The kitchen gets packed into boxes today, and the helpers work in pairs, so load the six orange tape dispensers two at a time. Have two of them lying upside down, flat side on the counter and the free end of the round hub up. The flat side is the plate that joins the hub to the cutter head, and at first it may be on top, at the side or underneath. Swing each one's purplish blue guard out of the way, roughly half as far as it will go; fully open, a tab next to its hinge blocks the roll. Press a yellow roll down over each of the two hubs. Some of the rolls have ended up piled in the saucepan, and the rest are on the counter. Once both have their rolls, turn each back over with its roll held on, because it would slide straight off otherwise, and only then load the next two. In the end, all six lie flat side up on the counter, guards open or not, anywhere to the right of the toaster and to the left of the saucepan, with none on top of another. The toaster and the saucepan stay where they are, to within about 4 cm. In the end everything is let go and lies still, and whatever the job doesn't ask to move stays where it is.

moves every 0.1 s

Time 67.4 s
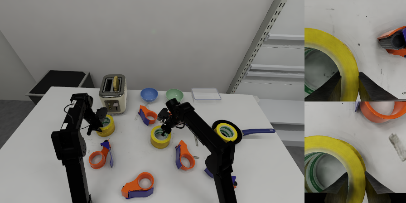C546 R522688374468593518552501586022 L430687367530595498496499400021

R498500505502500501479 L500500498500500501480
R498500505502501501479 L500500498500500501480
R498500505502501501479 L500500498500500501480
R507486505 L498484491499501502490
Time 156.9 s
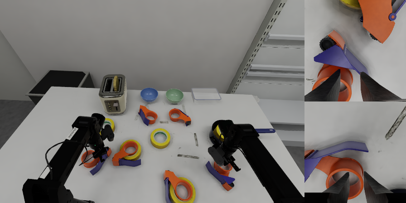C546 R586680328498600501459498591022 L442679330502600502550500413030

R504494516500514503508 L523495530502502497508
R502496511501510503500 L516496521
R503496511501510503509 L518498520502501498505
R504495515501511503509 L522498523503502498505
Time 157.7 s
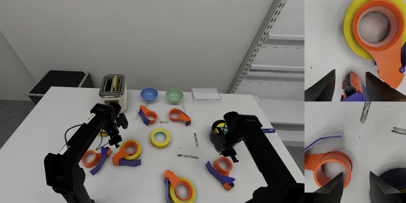C546 R590677338494600503484496599034 L458677347508600505545501410038

R507496517501513503500 L531502524502502496500
R504497513501510503500 L522502517501501497500
R504498512501510503500 L523502516502501498500
R507497515501512503500 L528503518502502498500
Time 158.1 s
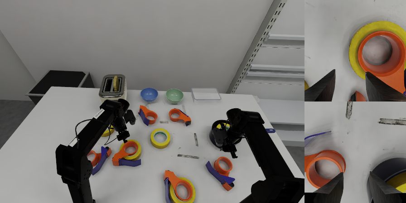C546 R592675343492600505497494600035 L468678354512599507542501409038

R509497517501513504500 L534505520502502497500
R506499512500510503500 L524504514501501497500
R505498512500510503500 L524504512501501497500
R507498514501511503500 L530505513501502497500
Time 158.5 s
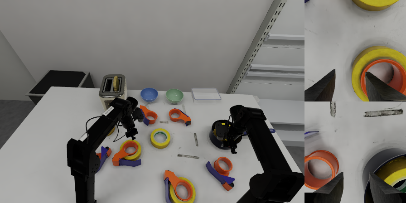C546 R595675347490599507509494599035 L477679359515599508539501408038

R510498516501513504500 L537508514501502496500
R507499512501510503500 L527506511
R507499512501510503500 L526506510501501497500
R509499515501511504500 L531507510501502497500
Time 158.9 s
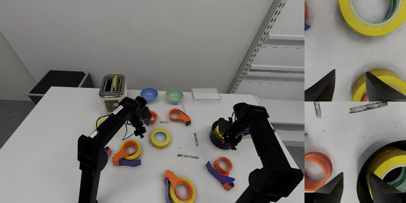C546 R599674352488599510524494597035 L489681363519598508536500407038

R511499517501513504500 L538510509500502497500
R507500512500510503500 L528508506
R507499511500510503500 L527508506500501497500
R510500513501511504500 L530509508501501497500
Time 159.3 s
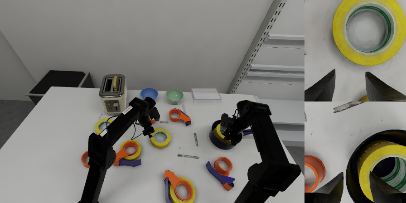C546 R603674357486598511537494593035 L501684366523597507533499406039

R513501515501513504500 L538512507501502497500
R509501512501510503500 L529509504500502497500
R512501514501513504500 L513505503
R518500519501517505500 L501502503
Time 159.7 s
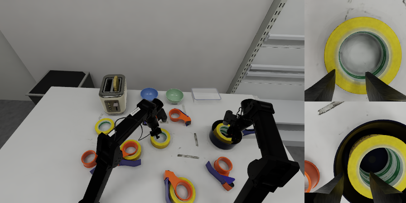C546 R607674360485598513548496587035 L510686366526596507530499405039

R522502520501519506500 L499502502
R519503517501517505500 L501502501
R515502514501514504500 L501502501
R508501509501508503500 L501503501
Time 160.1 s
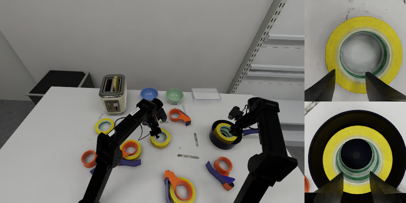C546 R615675367484597518568498574035 L510686367526596507530499405039

R507501507501507503500 L501503501
R507501508501507503500 L501502501
R508502509501507503500 L501503501
R507503508500506502500 L501502501
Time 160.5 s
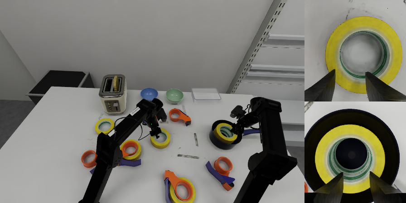C546 R618675368482596520573500568035 L510686367526596507530499405039

R506502507500506502500 L501502501
R506502507501506502500 L501503501
R507502507501506502500 L501503501
R505501506501504502500 L501502501
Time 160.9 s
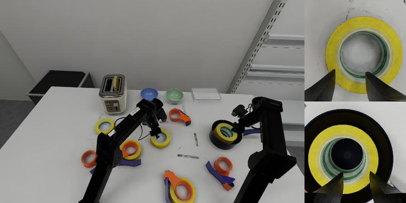C546 R620675370482596521577501563035 L510686367526596507530499405039

R503501505 L501502501
R501501503 L501502501
R501502503 L501503501
R500502503 L501503501
R500502503 L501502502
R500502503 L501502501
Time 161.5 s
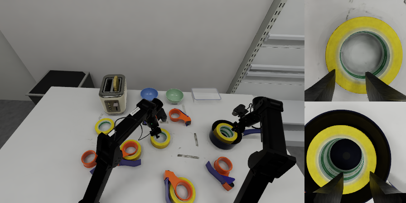C546 R620675370482596521578501563035 L510686367526596507530499405039

R500502503 L500502501
R501502503 L500502501
R501502502 L500502501
R501501502 L500502501
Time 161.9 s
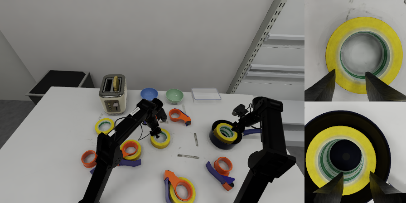C546 R620675371482596521578501562035 L510686367526596507530499405039

L500502501
L500502501
L500502501
L500502501
L500502501
L500502501
R502506511 L506507513502500499500
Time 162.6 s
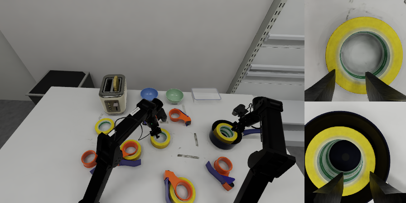C546 R621675372482596522578501562035 L510686368526596507530499405039

R505512523 L511511526504500498500
R503521518 L509519522502500499500
R500525508 L504523513500500501500
R499518504 L502519506499500502500
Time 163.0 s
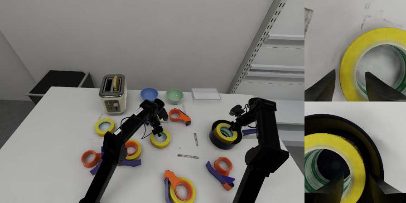C546 R622683377481596520578503562035 L513693374527596508531500405039

R500510503 L501514503499500501500
R500503502502500499465 L500507502500500501461
R499499502501499499465 L500503502500500501461
R499498501501499499479 L500503501500500501476
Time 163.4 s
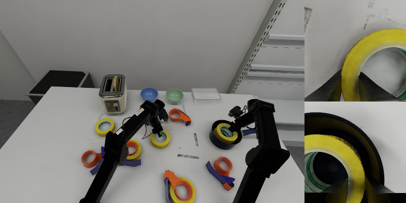C546 R622686377481596521578502562021 L513696375526596508531499405021

R499499500500499499480 L500503500500501501480
R499499500500500500480 L500503500500500501480
L500503500500500501480
R499483500503499499490 L494487498501501500490
R499468500505499498490 L488470496503501498490
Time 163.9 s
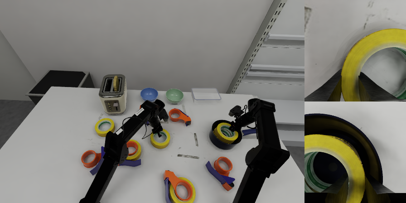C546 R622683378482596522578500562021 L512695374526596507531499405021

R498467499509499497490 L477466491501501499490
R497475497512499497490 L472466490501501499490
R497480499514498496490 L471475487498501501490
R493479492508495498490 L471480485
